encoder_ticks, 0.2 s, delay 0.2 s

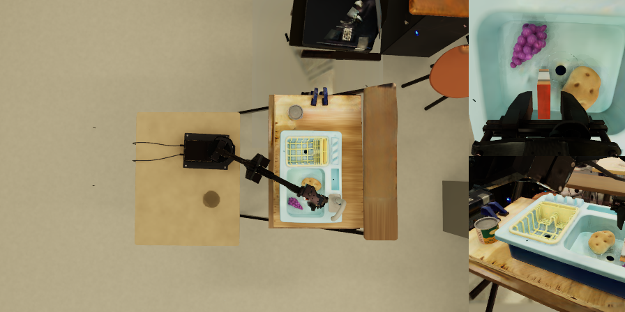R joints -25 32 -34 1 91 -30, 390 -179 115, -5 0 -100, -7 100 0, 32. Camera 108 -86 1995, -2 4 -100, 100 4 -2
1766,2414,1661,2056,3086,1708,32

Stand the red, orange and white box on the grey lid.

1759,2423,1640,2070,3080,1696,33
